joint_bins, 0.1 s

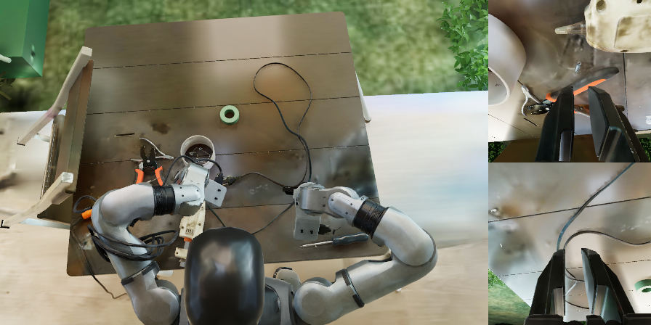R joints -115 -88 98 -33 -13 -23 66, 236 -154 98, 24 -3 -97, 14 99 0, 13. L joints -120 49 -110 -23 -21 63 -65, 273 140 59, 12 32 -94, -94 34 0, 12. Camera 33 -22 976, 31 1 -95, -2 -100 -1

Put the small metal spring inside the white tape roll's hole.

128 128 128 128 128 128 128 38 128 128 129 128 128 127 128 37
